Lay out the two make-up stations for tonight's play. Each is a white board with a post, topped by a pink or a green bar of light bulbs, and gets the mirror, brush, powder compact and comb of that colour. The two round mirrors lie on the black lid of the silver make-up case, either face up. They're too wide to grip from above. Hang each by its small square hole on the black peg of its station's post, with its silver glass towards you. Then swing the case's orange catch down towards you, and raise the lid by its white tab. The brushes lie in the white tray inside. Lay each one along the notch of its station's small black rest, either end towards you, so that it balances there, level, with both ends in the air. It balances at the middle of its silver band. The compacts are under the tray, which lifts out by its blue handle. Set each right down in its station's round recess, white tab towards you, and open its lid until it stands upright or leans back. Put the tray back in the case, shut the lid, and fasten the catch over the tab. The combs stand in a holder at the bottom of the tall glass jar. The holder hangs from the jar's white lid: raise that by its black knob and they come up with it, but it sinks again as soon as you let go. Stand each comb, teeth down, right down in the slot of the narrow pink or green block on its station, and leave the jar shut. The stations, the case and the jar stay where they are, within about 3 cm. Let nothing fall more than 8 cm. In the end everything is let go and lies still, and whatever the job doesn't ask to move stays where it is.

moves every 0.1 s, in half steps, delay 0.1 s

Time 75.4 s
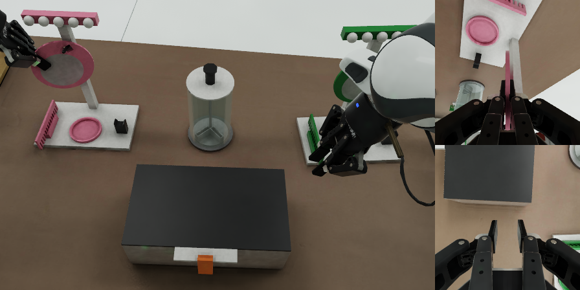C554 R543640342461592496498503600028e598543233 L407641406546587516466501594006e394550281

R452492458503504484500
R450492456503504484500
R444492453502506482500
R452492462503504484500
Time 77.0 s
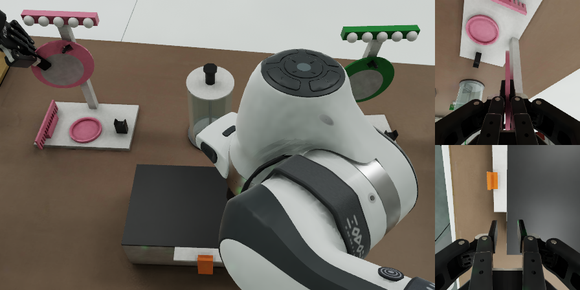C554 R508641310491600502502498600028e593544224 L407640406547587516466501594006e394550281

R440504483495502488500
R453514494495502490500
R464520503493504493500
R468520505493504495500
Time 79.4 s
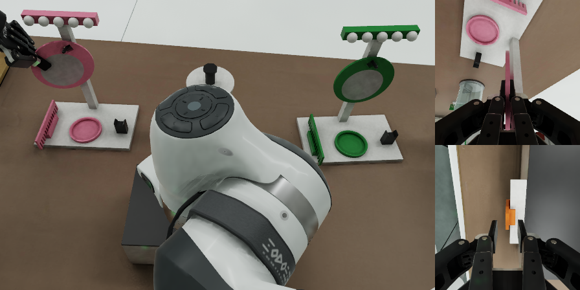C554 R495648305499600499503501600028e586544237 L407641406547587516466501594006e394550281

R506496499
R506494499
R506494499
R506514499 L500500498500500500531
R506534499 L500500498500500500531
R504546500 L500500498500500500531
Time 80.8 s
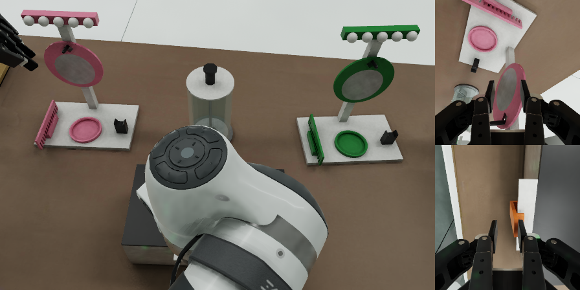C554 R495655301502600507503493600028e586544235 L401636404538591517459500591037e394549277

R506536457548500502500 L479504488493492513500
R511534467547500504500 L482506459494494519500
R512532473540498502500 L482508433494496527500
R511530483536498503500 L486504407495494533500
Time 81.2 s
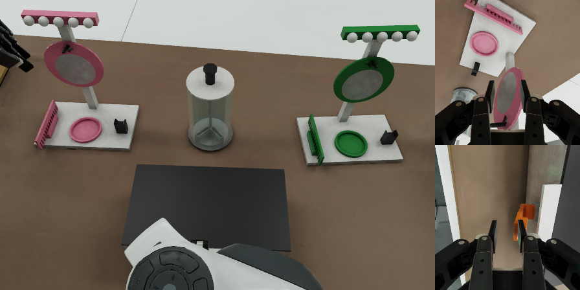C554 R494660295503596529503470595028e586544228 L399636402534593516457500590037e394548275

R507522493526498504500 L492498414498494528500
R504524498524498504500 L506496409498496526500
R502526498526498504500 L514500406496496524500
R500530496529498506500 L518506404494496525500
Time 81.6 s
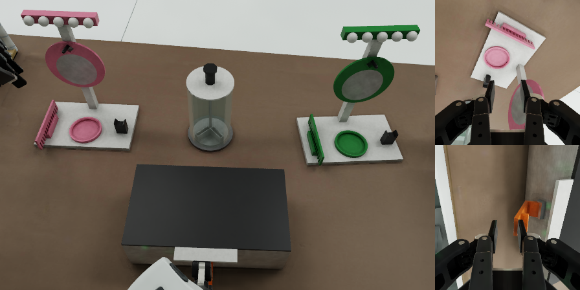C554 R495664293504590544502456590028e586545224 L399637390524596515457497590037e395545264

R497526492523498506500 L515506424496494520500
R497528492520498504500 L518506426496494518500
R498526496520498504500 L521506424496494518500
R496530496522498504500 L527508417494494519500
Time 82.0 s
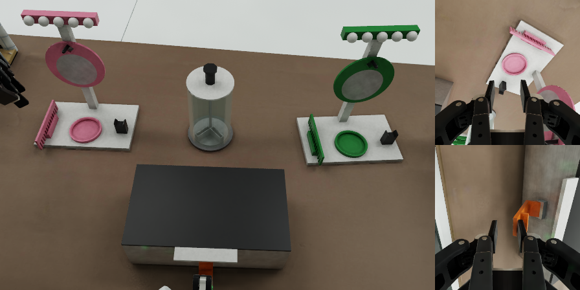C554 R496667292504583556503444583028e583545223 L404638378519597512457497590037e396544254

R497526494516498505500 L522504430495496516500
R497524494512498503500 L524502426495496516500
R497518494508498503500 L523502420494496519500
R495516494508498501500 L526502411492494519500
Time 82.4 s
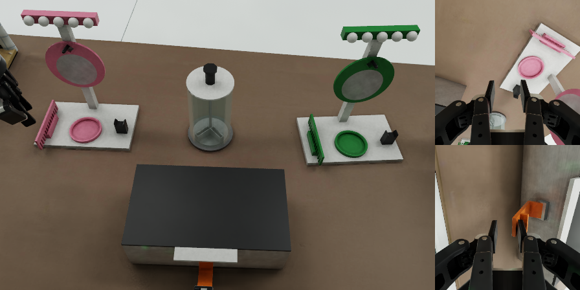C554 R496670292503577564503436577028e580546222 L409640368515598510457498590037e397544245

R495514494506498501500 L520498426493496517500
R495510494 L519496424493496517500
R492504495 L519498420494496519500
R492502495 L524500412494494521500
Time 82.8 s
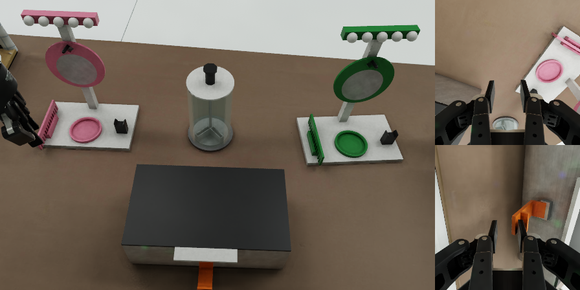C554 R496672292504574567502433574028e578547222 L415642357512599506457500590037e399545237

R492500495 L518496428496494518500
R490476501504498504512 L519496424496496518500
R491452507506498503512 L519494422496496518500
R491430513510498503512 L525496414494496519500
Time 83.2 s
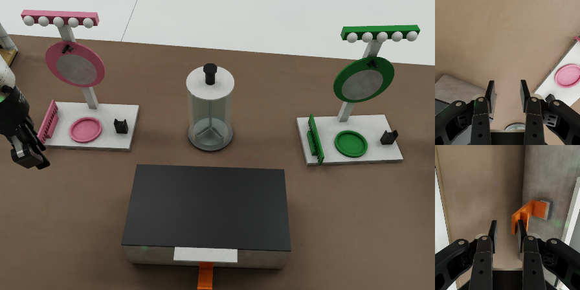C554 R496671292503574567502433574034e579547221 L421643346508600502457502590037e399547229

R495434508510498501500 L518494430497494516500
R498432524512498499500 L506490453499494514500
R502430542516500499500 L496488476501494512500
R503428558516500499500 L491486489501496510500
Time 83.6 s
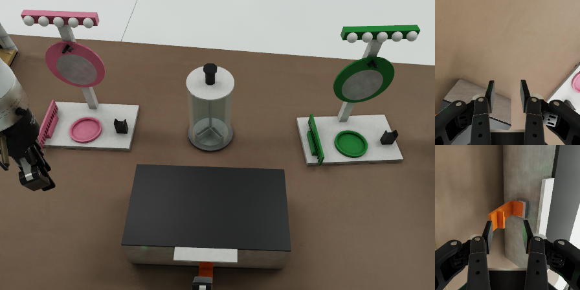C554 R495663295502570572503428570040e582547216 L425644336504600499457502590037e399549222

R502458568512500497500 L492488497501496508500
R501492574508498497500 L492488497501496508500
R500518568 L492486499501496508500
R495536559 L492486499501496508500
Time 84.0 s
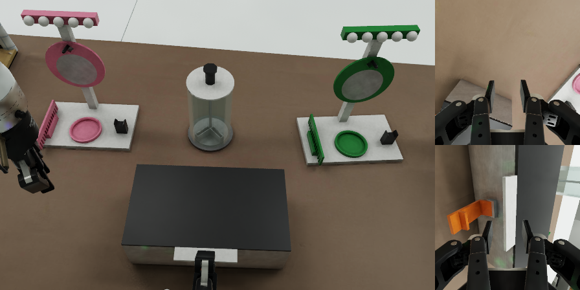C554 R497656306503563578502422563040e581548213 L424644336503600499456502590037e399550221

R487534531492498503500 L494486501503498506500
R481524510490498505500 L498488502
R476484500489496507500e516490527 L498492502
R476450500487496507500
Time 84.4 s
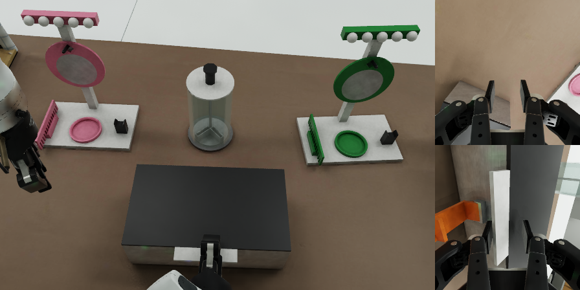C554 R499659313505561579501421561040e577548216 L424643335500600500455500589037e399550220

R478428502486496505500
R483416510486496503500
R486406519486498503500
R488402525490498501500
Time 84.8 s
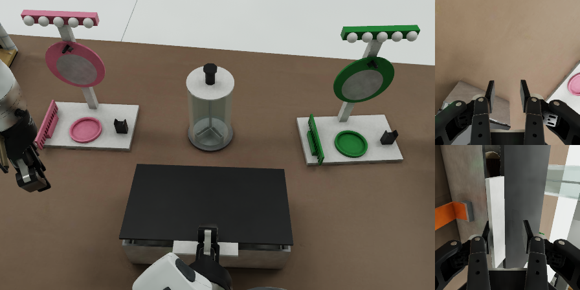C554 R497651314503564576503423564040e581547216 L423642335500600501455499589037e399550220

R493398535486498501500
R498400542480498502500
R500408544476498500500
R501418552468498501500
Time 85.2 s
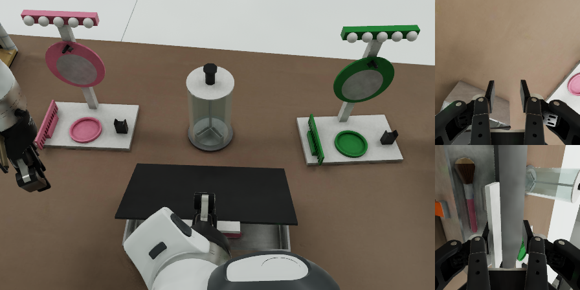C554 R496637319502569572503428569040e586546215 L423642335500600501455499589037e399550220

R501430556462498499500
R499446552460498500500
R493460559454498500500
R488474567448496501500
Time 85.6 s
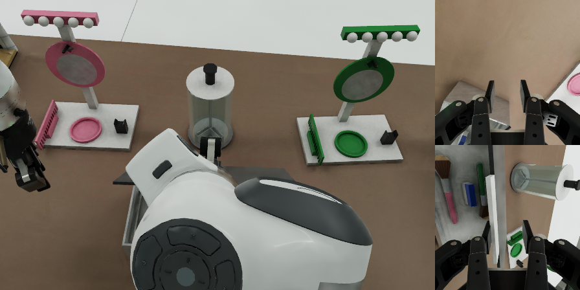C554 R498623328503577564504436577040e589545218 L423642335500600501455500589037e399550220

R484488566450494500500
R481496576448494503500
R479502582446494503500
R479506578448494505500
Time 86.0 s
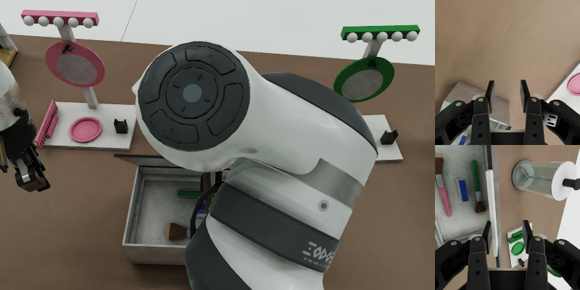C554 R499616337503587549505451587040e589544229 L423642335500600501455500589037e399550220

R478512588446494505500
R478516594444494505500
R478520588448494507500
R478530594448494507500
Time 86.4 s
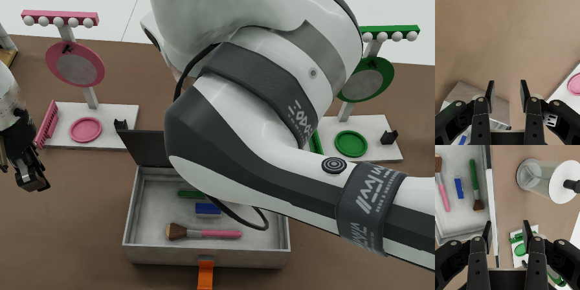C554 R500612349504595532505468595040e586545246 L423642335500600501455500589037e399550220

R477538598449494509500
R476542590451494508500
R475546583457494508500
R474548575461492507500
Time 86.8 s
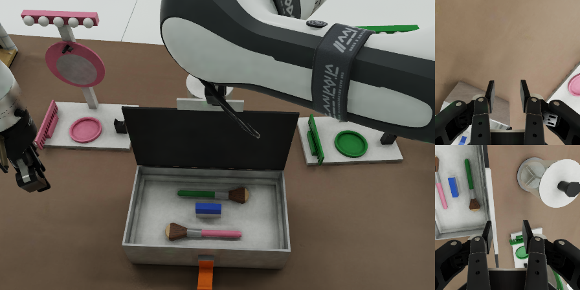C554 R501612362503599515507485599040e583552266 L423643335500600500455500589037e399550220

R474546548470492507500
R472542527478492504500
R475540510486492501500
R478538500488490499500
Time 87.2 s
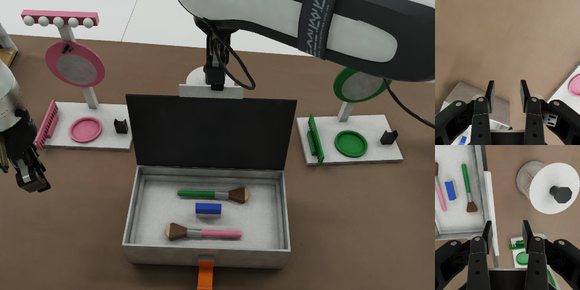C554 R500613370500600505508496600040e580559278 L423643335500600500455500589037e399550220

R483514489490490499500
R487500487490492499500
R489486487492494501500
R491492493492494501500
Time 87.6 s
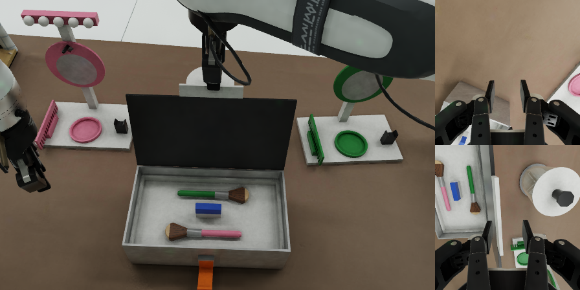C554 R498611368500600503506497600040e579560279 L423643335500600500455500589037e399550220

R493494493492494501500
R493500493492494501500
R491502493492494501500
R489504493492494501500
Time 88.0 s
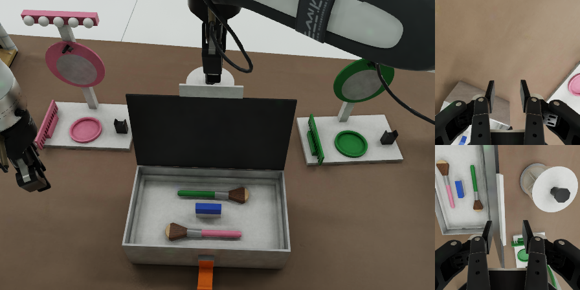C554 R499606367500600503506497600040e578560278 L423643335500600500455500589037e399550220

R489506493492494501500
R489508493492494501500
R489508493492494501500
R490508495492494501500
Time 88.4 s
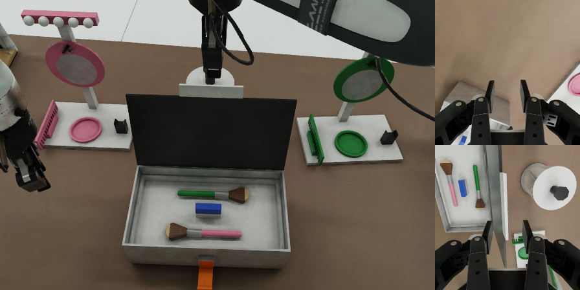C554 R499602366500600503506497600040e578560278 L423643335500600500455500589037e399550220

R490514497492494501500
R490520499494494501500
R488526499494494501500
R488528501492494501500
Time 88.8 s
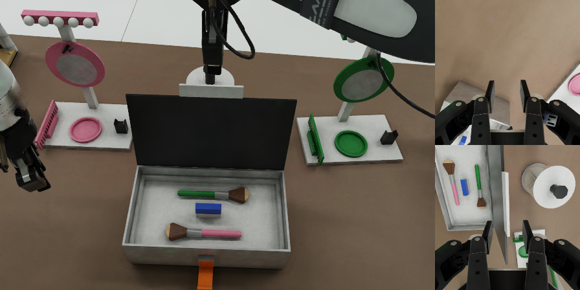C554 R499600365500600503506497600040e577560278 L423643335500600500455500589037e399550220

R488528501492494501500
R490528501492494501500
R490526501494496501500
R492518501
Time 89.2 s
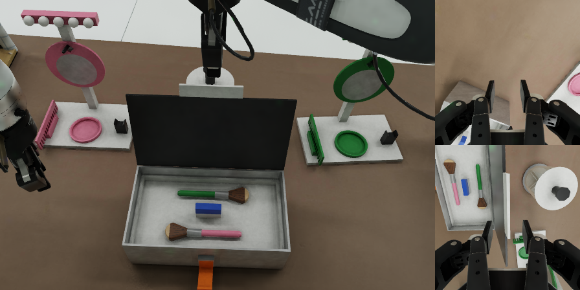C554 R498602365500600501505499600040e577561279 L423643336500600500455500589037e399550220

R494508501
R496498498
R500494498
R502494496
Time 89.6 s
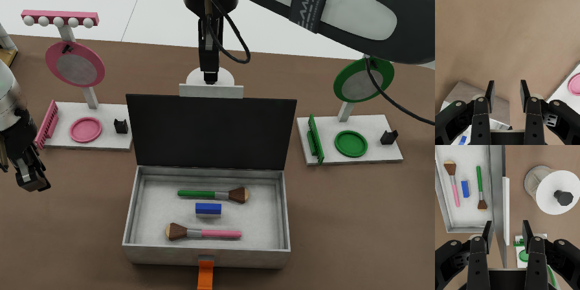C554 R497604366500600500504500600040e576562280 L423643336500600500455500589037e399550220

R502498496
R502500496
R502500498
R504500498
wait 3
R502518474502510500490
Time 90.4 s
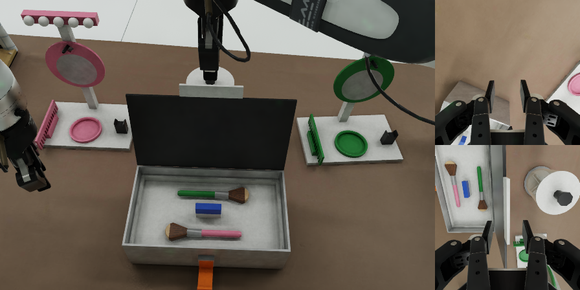C554 R497604365500600500504500600040e576562280 L423643336500600500455500589037e399550220

R500536450506520499490
R501546438508526499490
R507556423512532499500
R517560416512534499500
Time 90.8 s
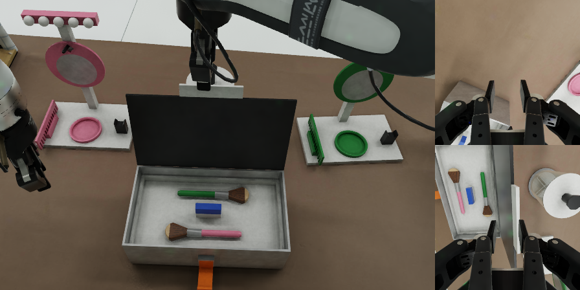C554 R494608361499600500510500599030e578559276 L423643336500600500455500589037e399550220

R523556420512534499500
R527542443510566499500
R527524467508600501500
R521512488507626505500
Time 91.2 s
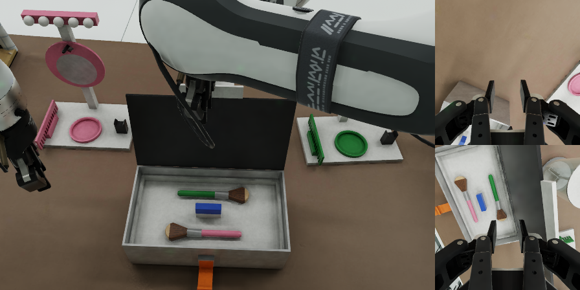C554 R494615350500600504532496595030e581552266 L423643336500600500455500589037e399550221

R516504501505636510500
R513502507505638512500
R508502505505640512500
R506500503505640512500
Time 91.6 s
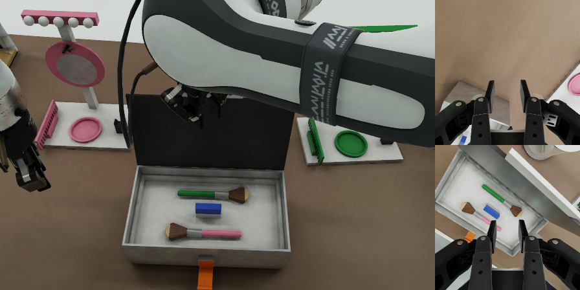C554 R496616349502600505585496553030e582551264 L423643336500600500455500589037e399550221

R504500502505640512500
R504498500507640511500
R504498500507640509500
R504498500507640509500
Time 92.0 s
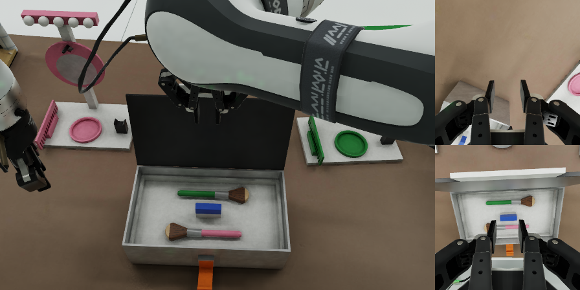C554 R496616349501600505599499484030e582551264 L423643336500600500455500589037e399550221

R506498499505640512500
R506498499505642512500
R508498501505642512500
R506526495509610509500
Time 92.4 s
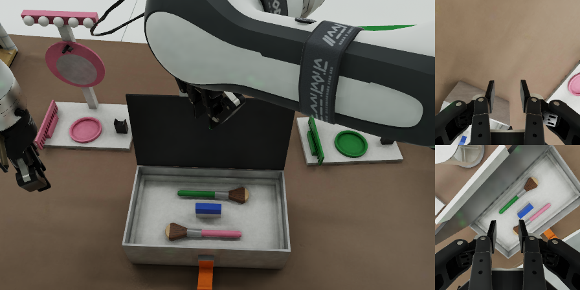C554 R496616349502600505563503422030e582551264 L423643336500600500455500589037e399550221

R505556490511576507500
R505582484513554507500
R511568485512534503500
R515570485512532503500
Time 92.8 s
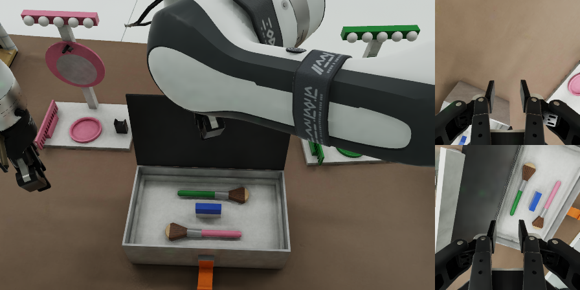C554 R494624347501600506527506404030e582550262 L423643336500600500455500589037e399550221

R517568486514532503500
R515578487516534505500
R517560490516526503500
R517564492516524501500
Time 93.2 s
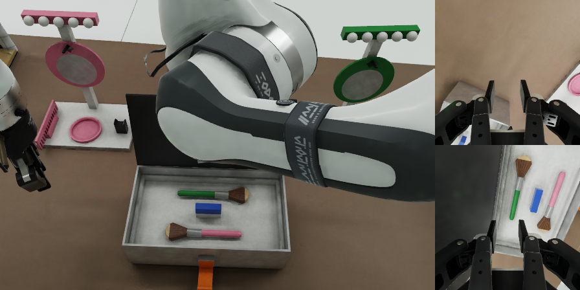C554 R493636345500600508513508401030e582549260 L423643336500600500455500589037e399550221

R520566496518524500500
R516572497518526500500
R516558499516520501500
R514552501512514499500
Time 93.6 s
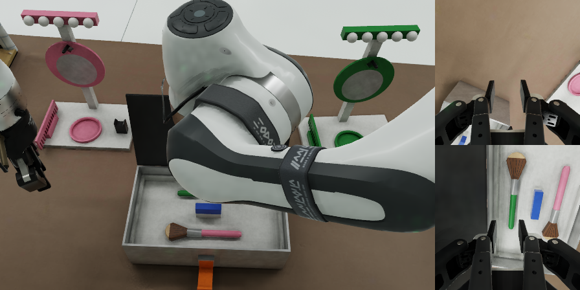C554 R494647343500599512501512401030e582549260 L423643336500600500455500589037e399550221

R511544507510508499500
R509540511510506499500e490502495
R505540514510504501500e488502499
R501538512508502501500
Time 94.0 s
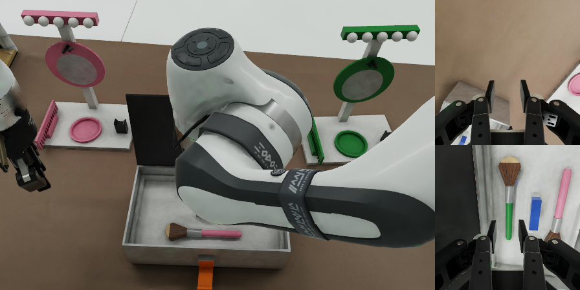C554 R496653342501599514498514401030e582549260 L423643336500600500455500589037e399550221

R497532508508502501500
R497528510506502501500
R499526512508504501500
R499526514508504501500
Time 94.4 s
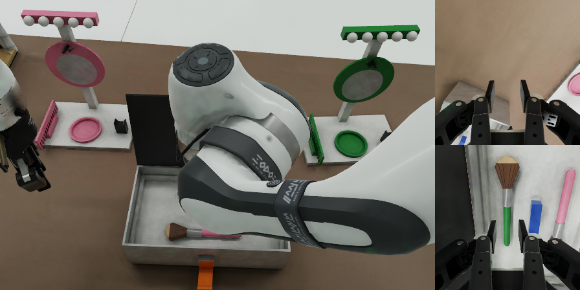C554 R496657341501599514498514401030e581550260 L423643336500600500455500589037e399550221

R499528514508502501500
R497522514506502501500
R497516514506502501500
R497510514508502501500
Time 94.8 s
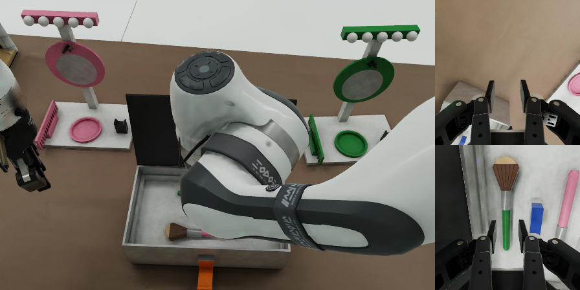C554 R496660341501599514497514401030e580550261 L423643336500600500455500589037e399550221

R497506514508502501500
R497506512508502501500
R499506512508502499500
R499506510
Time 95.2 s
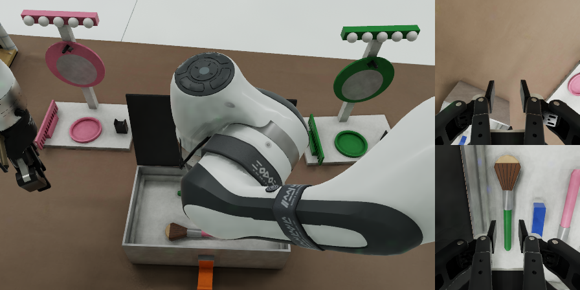C554 R496660342501599515497515401030e580550261 L423643336500600500455500589037e399550221

R499504506
R498502504
hold
hold
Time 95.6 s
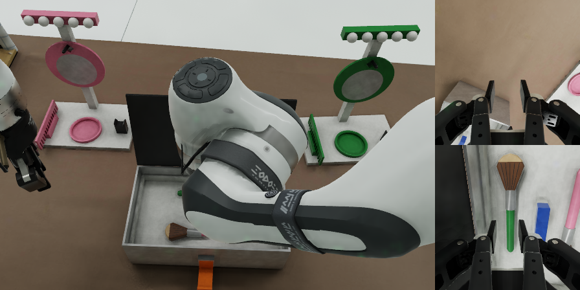C554 R495661343501598518496518402030e580550261 L423643336500600500455500589037e399550221

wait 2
R500508500500500500494
R500518500500498500494
R500532500498498500494
R500542500
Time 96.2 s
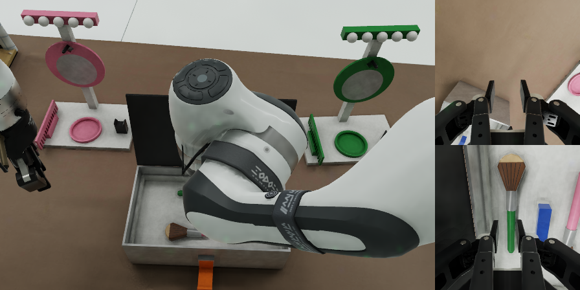C554 R495662343501598518496518402025e580551262 L423643336500600500455500589037e399550221

R500544500
R500542500
R500528500
R500516498
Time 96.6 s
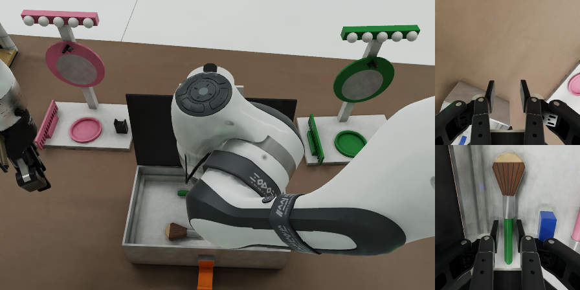C554 R496668343501599517497517402024e579552264 L423643336500600500455500589037e399550221

R500506498
R500506498
R500506498
R500506498
R500506498500500500476
R500506498500500500476
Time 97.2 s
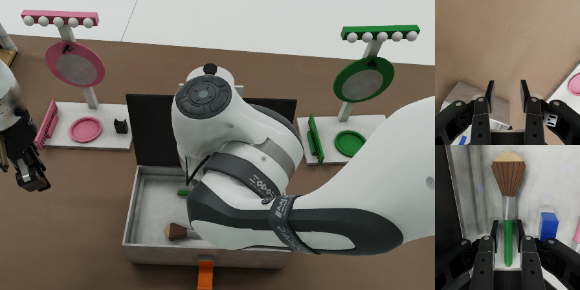C554 R495669343501599517497517402024e578552265 L423643336500600500455500589037e399550221

R502506498500500500476
R502504500500500500488
R502474500500500500488
R502444500500500500488
R502432500
R502406498
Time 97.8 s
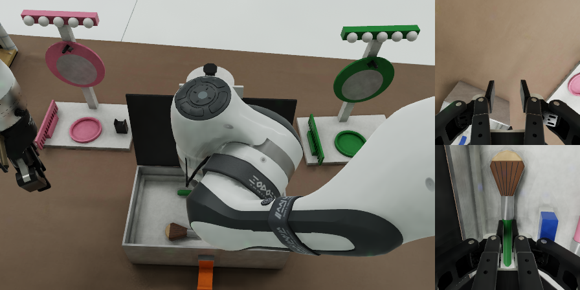C554 R495668344501598518497518402012e578552264 L423643336500600500455500589037e399550221

R506386495
R505390490
R503402486
R501430484494498501490 L530504495500506500488
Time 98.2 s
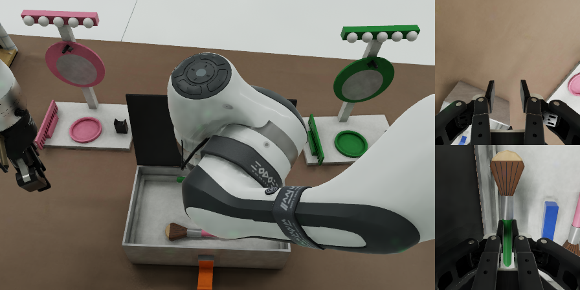C554 R495658345502598520495520402012e580550261 L423643336500600500455500589037e399550221

R500452482494496501490 L559506489500512500488
R500466482492496501490 L587508484500516500489
R501470484492496501490 L583508485498514500500
R526468478492486501490 L587508486498514500500
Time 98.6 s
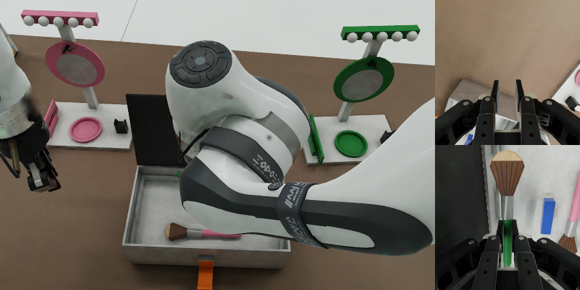C554 R496655345502598520495520402012e581549259 L430643334500600501460499592024e398550221

R552466473492478501490 L591508488498514500500
R578464473494470499490 L603506489498514500500
R580470475496476498490 L589504490498510500500
R586472470496474498490 L593504490498510498500
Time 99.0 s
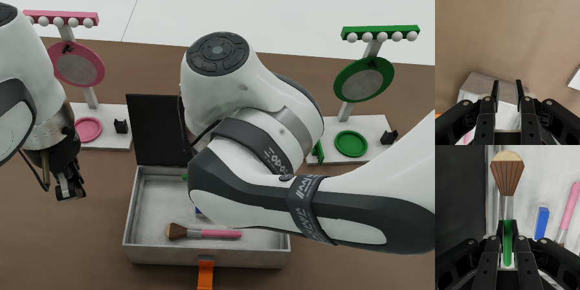C554 R500653344500599517505517402012e583548256 L441645332499600501469499595024e399549222

R588476468498472500490 L595504490498512498500
R594476468498468500490 L605504489498514498500
R580478473500476502490 L589504490496510498500
R580476473500474502490 L595504488496510498500
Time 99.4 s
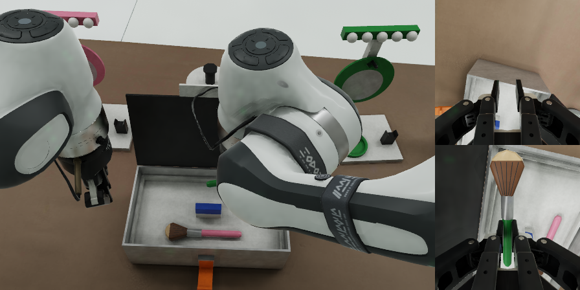C554 R512652341500599514519514403012e587545249 L453646330499600502477498597024e400548226

R582476473500472504490 L599504487496510498500
R588478472500468504490 L609506484496512498500
R574478477500476504490 L593504486496510498500
R576478475500474504490 L595506486496510498500
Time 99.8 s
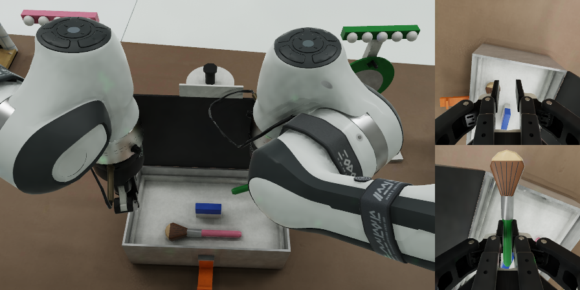C554 R523651339499599512533512406012e591544242 L465647328499600502484498599024e401547231

R576478473500472504490 L597506485496512498500
R584478473500468504490 L607506485498514500500
R572478474502476504490 L591504486498510500500
R574476473501474506490e545498436 L593508488498512502500
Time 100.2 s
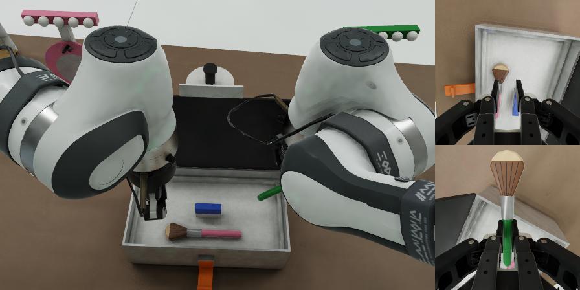C554 R534650337498599511545511412012e595543236 L477649326501600501492499600024e404546237

R574476471501472506490e545500436 L591512490498512502500
R580476471501468506490 L600516491500514504500
R562478470501474506490 L582516495500512504500
R558478477499472506490 L560540499500508504500
